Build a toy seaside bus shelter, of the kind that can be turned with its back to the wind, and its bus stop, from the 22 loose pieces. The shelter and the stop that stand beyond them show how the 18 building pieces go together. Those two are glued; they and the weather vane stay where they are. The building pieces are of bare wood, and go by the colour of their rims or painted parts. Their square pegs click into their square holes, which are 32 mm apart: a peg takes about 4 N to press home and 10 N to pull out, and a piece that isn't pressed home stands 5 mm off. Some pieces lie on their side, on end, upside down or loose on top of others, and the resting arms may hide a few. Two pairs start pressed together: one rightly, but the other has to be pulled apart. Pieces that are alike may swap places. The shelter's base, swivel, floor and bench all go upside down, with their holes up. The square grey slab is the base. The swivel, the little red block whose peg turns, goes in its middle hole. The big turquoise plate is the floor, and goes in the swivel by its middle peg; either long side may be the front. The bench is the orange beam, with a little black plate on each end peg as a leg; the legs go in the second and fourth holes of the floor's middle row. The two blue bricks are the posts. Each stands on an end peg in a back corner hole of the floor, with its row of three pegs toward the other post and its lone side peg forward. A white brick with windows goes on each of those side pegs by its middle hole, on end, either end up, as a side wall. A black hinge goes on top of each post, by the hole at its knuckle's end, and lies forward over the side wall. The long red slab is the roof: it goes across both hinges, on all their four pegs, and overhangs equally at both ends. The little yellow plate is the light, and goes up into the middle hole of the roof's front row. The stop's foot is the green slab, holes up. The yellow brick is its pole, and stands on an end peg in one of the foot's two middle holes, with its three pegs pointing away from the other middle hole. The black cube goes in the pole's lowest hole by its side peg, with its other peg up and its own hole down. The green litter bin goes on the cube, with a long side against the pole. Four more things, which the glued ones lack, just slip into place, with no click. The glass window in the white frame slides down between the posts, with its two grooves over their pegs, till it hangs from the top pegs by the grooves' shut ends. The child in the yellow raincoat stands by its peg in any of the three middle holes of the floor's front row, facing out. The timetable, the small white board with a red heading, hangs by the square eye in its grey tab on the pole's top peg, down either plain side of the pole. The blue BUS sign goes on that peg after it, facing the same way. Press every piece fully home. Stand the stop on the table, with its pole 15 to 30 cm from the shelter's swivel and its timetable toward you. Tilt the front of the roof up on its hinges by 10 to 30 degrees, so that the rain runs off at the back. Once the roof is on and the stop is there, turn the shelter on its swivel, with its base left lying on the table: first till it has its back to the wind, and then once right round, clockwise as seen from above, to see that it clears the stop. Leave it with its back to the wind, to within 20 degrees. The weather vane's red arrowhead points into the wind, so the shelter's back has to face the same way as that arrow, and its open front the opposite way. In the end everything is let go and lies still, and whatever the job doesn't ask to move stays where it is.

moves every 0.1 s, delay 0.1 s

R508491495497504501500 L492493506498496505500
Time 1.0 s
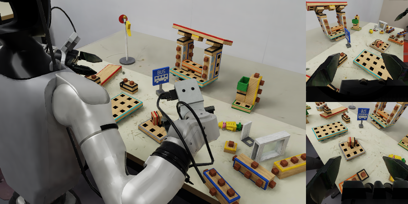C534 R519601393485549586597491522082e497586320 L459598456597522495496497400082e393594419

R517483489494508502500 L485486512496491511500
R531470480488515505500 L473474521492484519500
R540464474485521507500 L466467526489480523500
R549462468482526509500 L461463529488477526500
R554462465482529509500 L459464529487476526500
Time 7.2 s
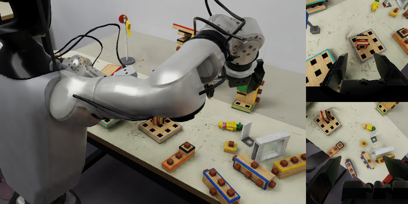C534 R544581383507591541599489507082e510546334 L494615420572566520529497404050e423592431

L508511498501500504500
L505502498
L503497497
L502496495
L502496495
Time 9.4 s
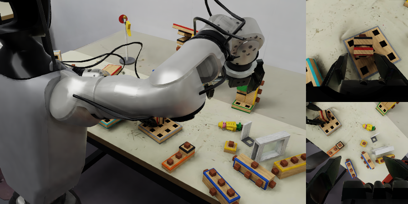C534 R544581383507591541599489507082e510546334 L503626422568570522532499405043e433594428

L501500499500500500464
L501500499500500500470
L500500500500500500470
L500500501500500500470
hold
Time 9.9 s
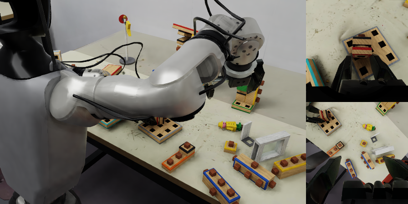C534 R544581383507591541599489507082e510546333 L504626422568570522531499405031e433594428

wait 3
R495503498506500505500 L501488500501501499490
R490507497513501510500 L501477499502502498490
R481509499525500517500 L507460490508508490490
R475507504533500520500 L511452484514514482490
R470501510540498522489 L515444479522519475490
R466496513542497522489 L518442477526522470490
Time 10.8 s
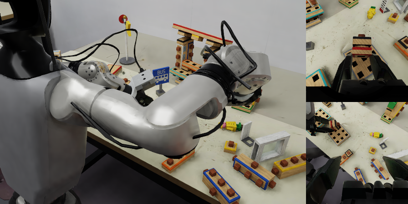C534 R539585381492573567600508503079e507556324 L506613419579557522521508403031e433591430

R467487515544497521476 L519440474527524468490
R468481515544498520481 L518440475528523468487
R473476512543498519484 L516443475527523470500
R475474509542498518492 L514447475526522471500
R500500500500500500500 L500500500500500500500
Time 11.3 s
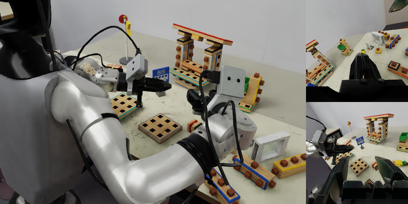C534 R529580386480517596594531514051e500576317 L513590410599513506501539408000e433586433

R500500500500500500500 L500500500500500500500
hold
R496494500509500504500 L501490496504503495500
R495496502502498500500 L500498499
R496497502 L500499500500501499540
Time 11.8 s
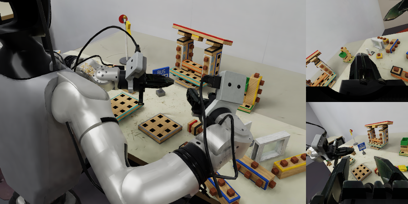C534 R528579386481505598593533516047e498580317 L515585408600504500498546411000e434586433

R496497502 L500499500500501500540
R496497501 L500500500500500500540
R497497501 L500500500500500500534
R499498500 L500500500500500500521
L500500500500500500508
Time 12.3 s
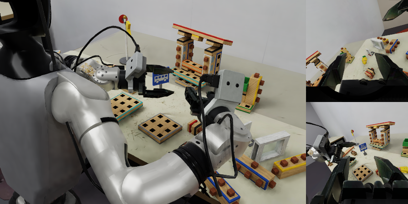C534 R527579386479504598593533518047e499579317 L515585408600504500498546411060e433586433

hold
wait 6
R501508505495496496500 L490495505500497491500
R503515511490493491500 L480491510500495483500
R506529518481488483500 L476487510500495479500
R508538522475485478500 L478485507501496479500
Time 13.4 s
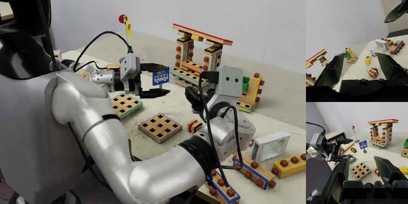C534 R527580389474513596594527522047e502577320 L511585411600493505508545411064e429589432

R510546524471482474500 L486489502500498486500
R512552523468482473500 L493494499500500493500
R512555522466482473500 L498498499
R513558520464482472500
R513559517464483473500 L500502499
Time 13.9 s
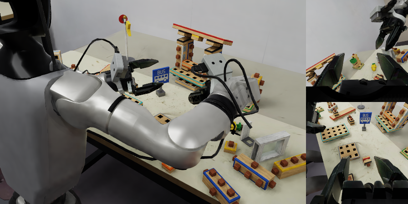C534 R531593401464555575591503542047e515571335 L506581413597477508517544412064e424591432

R514556515465483473500 L500502499
R513547512470486476500 L500502499
R513540511475488478500
R509532507483492485500
R506524506490495490500
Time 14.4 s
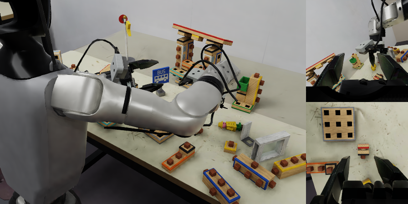C534 R534614411475591534577497564047e518573357 L506581413597478508517544412064e424591432

R505512503496498494500e499497509
R503502505499498496500e501494505
R501497504
R501497504
R501496505
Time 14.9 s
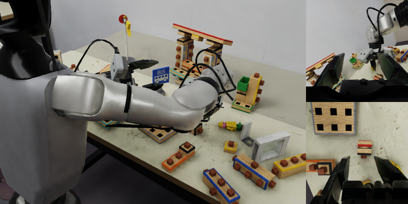C534 R535621411481595523573498568047e518574362 L506582413597478508517544412064e424591432

R502495505
R501497504
R500498502
R500499501
hold
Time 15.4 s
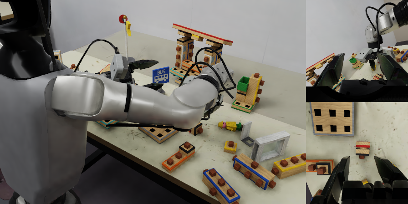C534 R535620412482595524573497568047e518574362 L506582413597478508517544412064e424591432

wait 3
R502509500500501500500
R504518500499502499500
R503525501
R500528500
R499523500
R499517499
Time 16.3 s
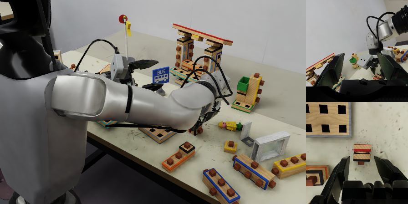C534 R535628414483595525574496567047e517576365 L506582413597478508517544412064e424592431

R500510498
R500506498
R500504497499500500460
R500503497499500500460
R500503498499500500468
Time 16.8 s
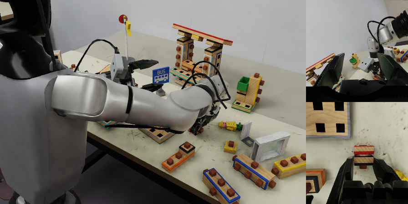C534 R535630414483596524574496567032e516578366 L506582413597478508517544412064e424592431

R500503497499500500470
R500503497499500500470
R500503498499500500470
R500503498
R500502498
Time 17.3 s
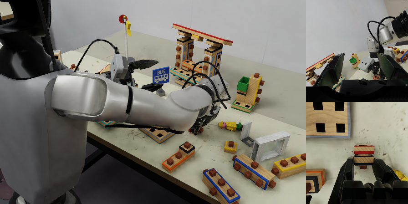C534 R535630414483595525574496567031e516578366 L506582413597478508517544412064e424592431

R500502498
R500502498
R500502498
R500502498
R500502498
R500502498
R500502498
R500502498
R500502498
R500502498
R500502498
R499490499500500501490 L498498505492499499500
R498478500501500501490 L496497510483498498500
R488457512511497504490 L494493519469496496500
R480441526522494507490 L493489523461495495500
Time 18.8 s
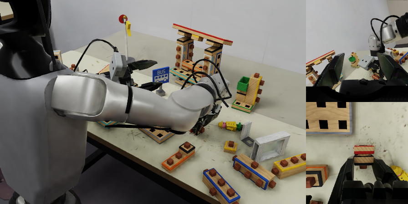C534 R535628412484596524574496567031e517577364 L505582415597478512519532407064e422593430

R471429536531492509490 L492487527454495494490
R467427537534491511490 L492487528452495493490
R466425538536491511490 L491488529452495493486
R467424537536490511490 L491489528454495494491
R472430532532491509490 L493491525459496495495
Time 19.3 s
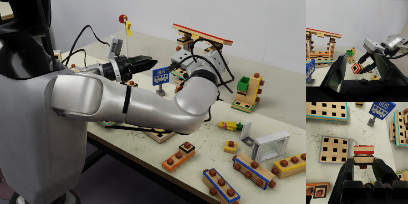C534 R524601426468575557569477569031e518573358 L502577426593486534527466410049e421598426

R476437527529493508490 L496493521464496496500
R480448522523494506490 L505496517476498497500
R484456517519495504490 L512498515485499498500
R490470510513496502490 L511500510493499500500
R495480505508498501490 L506500505497500500500
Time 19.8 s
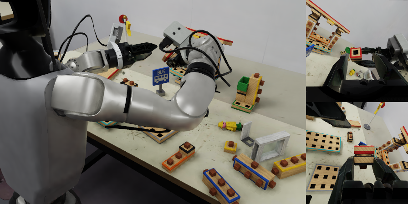C534 R516584435457552574566463565031e518573360 L502575434591496542528432432047e424600424

R496485502505498501490 L502500501
R497487502504499501490
R497487502504499501490
R497488502504499500490
R498491501503499500490
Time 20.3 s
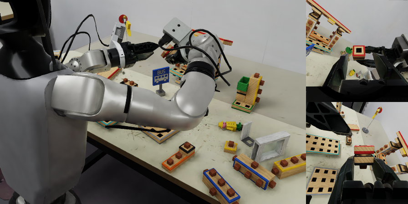C534 R515581436456548576566460564030e518573361 L503575435591498542529430434047e425599424

R499494501
R499497500
R500499500
hold
hold
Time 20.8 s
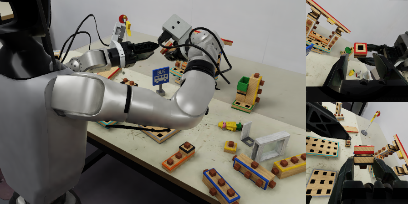C534 R515579436455546577566459563030e518573361 L504575435591497542528430434047e426599425

hold
L508499504
L516497508501500500500
L521498511
L522501511
L517503509
L513502507
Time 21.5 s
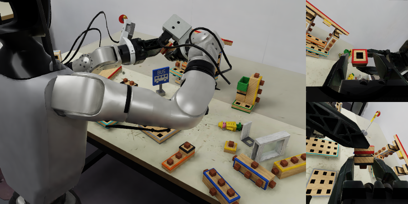C534 R515579436455546576566459563030e518573361 L511574438591497542528431433047e431597425

L507501504
L503500502
L501499500500500499460
L501499499500500499460
L500500500500500500468
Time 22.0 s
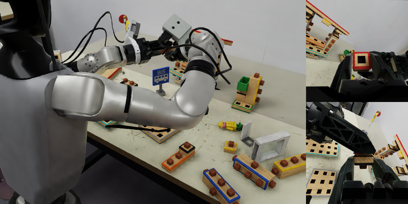C534 R515579436455546576566459563030e518573361 L513574439591497541528431434031e433596425

L500500500501500500469
L500500500501500500470
L500500500500500500470
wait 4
R504504498 L495496502
R508507496 L491492504
R513511494 L487489506
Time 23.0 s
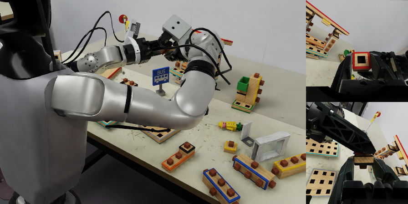C534 R514579436454545576565458564030e518573361 L513574439591497541528431433031e433596426

R518515493 L485486508
R520514494497504500490 L488487509499498497490
R521514495495507500490 L491487510499496496490
R523513495494510500490 L493487511499495495490
R523513496494511500490 L493486512499495495490
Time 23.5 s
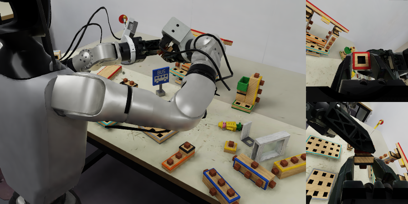C534 R512579435447542574558455567030e518574362 L511574438593501537528433431031e431595427

R523513496494510500490 L493486511499495494490
R523513495494510500490 L493486511499496494490
R523513495494510500490 L493486511499496495490
R523513496494511500490 L493486512499495495490
R523513496494511500490 L493486512499495495490
R523513496494511500490 L493486511500495494490
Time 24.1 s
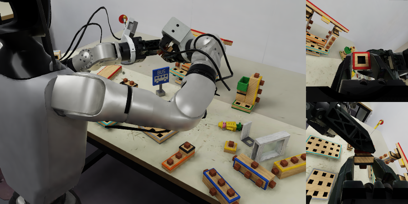C534 R512579435447542574558454567030e518574362 L511574438593501537528433432031e431595427

R523513495494510500490 L493486511500495494490
R523513495494510500490 L493486511500495494490
R523513495494510500490 L493486511500495495490
R500500500500500500490 L500500500500500500490
hold
R502501500
R503501499
R504502499 L500498501
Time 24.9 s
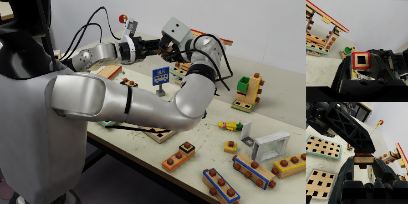C534 R512579435447541574558454567031e518575362 L511574438593501538529433432031e430595427

R508506497 L495494503
R514510495 L490491505
R517513493 L485486507
R524517491498504500490 L482481511499498498490
R526517492496507500490 L486482511499497496490
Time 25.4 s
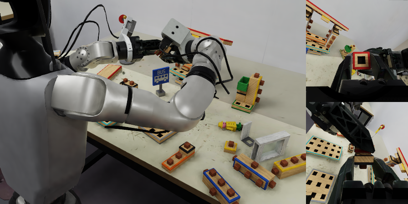C534 R510579435441538572553451569031e517575362 L509574437594504534528434430031e429594428

R528517494494510500490 L489483513499496495490
R529518494492513501490 L491483514500494494490
R527517494492512501490 L492484514500494494490
R497498500 L501501498
R497497502 L501501498
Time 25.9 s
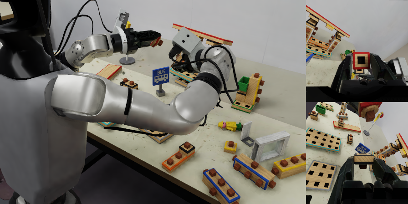C534 R519585433449543575560456566031e517576361 L506569441592500538528432432031e427593430

R498498501 L501502499
L500501499
hold
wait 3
L495498497505504501490
L490496494511507501490
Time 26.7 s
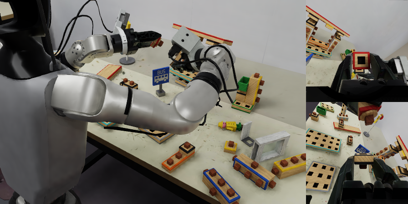C534 R518584433448542575559455567031e517576361 L506569441592500538528432432031e427593430

L490503484520515504490
L494510476526521506490
L496526468531524511490
L497539462532525514490
L498551460528523516490
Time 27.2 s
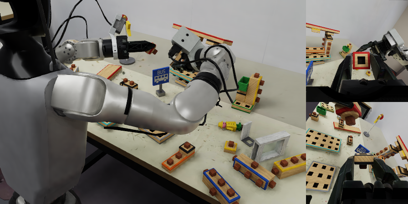C534 R518584433448542575559455567031e517576361 L502574433599500512512465407031e418590433

L498558462524521517490
L500563465520521520490
L502566470519522522490
L506560479518526524490
L508556486517529526490
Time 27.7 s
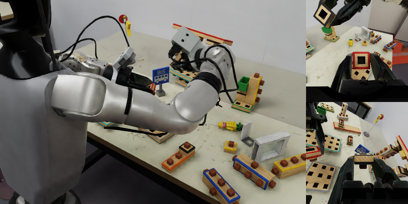C534 R518584433448542575559455567031e517576361 L502595417596525484485496401031e417589433

L510547497516530527490
L511541503514530528490
L509535511512526525490
L508532514509522521490
L505528514505514514490
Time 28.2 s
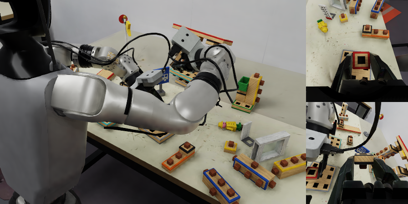C534 R518584433448542575559455567031e517576361 L509615412559565453436503423031e438579434

L503524513503508508490
L501513511501502503490
L501503507
L501499504
L501498502
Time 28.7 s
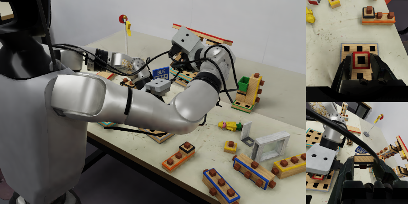C534 R518584433448542575559455567031e517576361 L510622415547572450428499431031e446579430

L501498502
L501498502
L501498501
L501498501
L501498501
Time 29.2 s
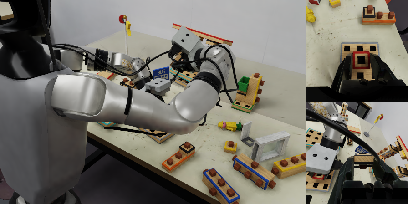C534 R518584433448542575559455567031e517576361 L510622415548572450428499431031e446579430

L501498500
L501498500
L501498500
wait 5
L499502500
L499503499501501500490
L499504499
L499505499
L498505499
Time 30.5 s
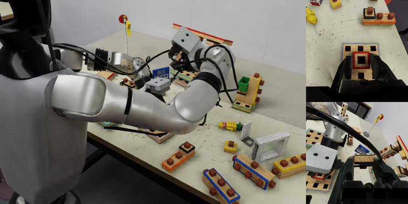C534 R518584433448542575559455567031e517576361 L511622415548572450428500431031e446578430

L498506500
L498507499
L498508500
L497508500
L497507500
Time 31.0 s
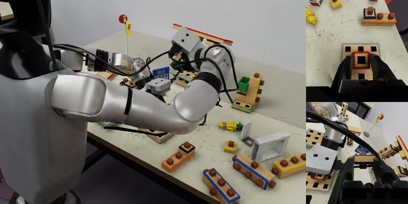C534 R518584433448542575559455567031e517576361 L511622415548571449428500431031e446579429

L497507499
L498507500
L498507499
L498506500
L497506500
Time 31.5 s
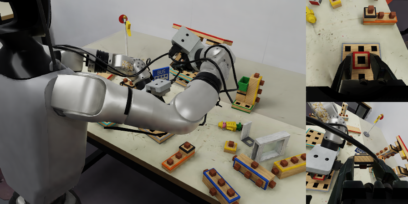C534 R518584433448542575559455567031e517576361 L511623415548571449428500431031e446579429

L497506499
L497505499
L498504500
L498504500
L498504501
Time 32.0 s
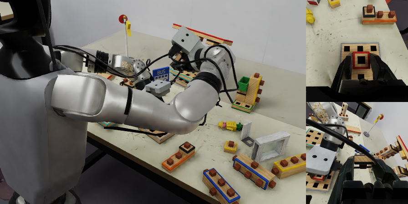C534 R518584433448542575559455567031e517576361 L511624415548572449427500431031e446579429

L498503501
L498503501
L498503501
L499503501
L499503501
L499503501
L499502500
L499502500
L499502500
L499503500
L499501500
L499500500
L498500501
L497500502
L497500502
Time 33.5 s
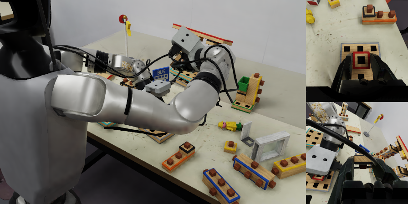C534 R518584433448542575559455567031e517576361 L511624415548572449427501432031e446579429

L497500502
L497500502
L497500503
L501497500
L503496499
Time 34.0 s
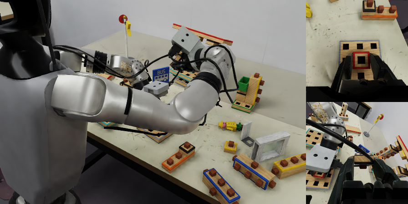C534 R518584433448542575559455567031e517576361 L509625416547573450428499431031e445580430

L503497499
L504498498
L503498498
L503497498
L503497498
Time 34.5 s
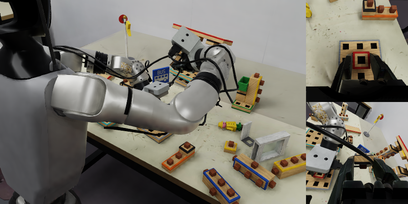C534 R518584433448542575559455567031e517576361 L509625416547573450428499431031e446580429

L502497499
L502496499
L502496498
L502496499
L502497499
L502497499
L502498500
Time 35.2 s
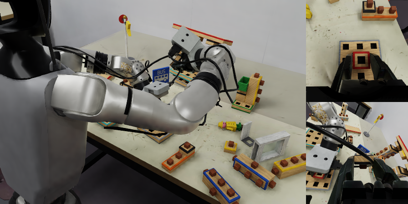C534 R518584433448542575559455567031e517576361 L509625416547573450427499431031e446580429

hold
hold
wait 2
L500502500
L499505500
L499507500501499500490
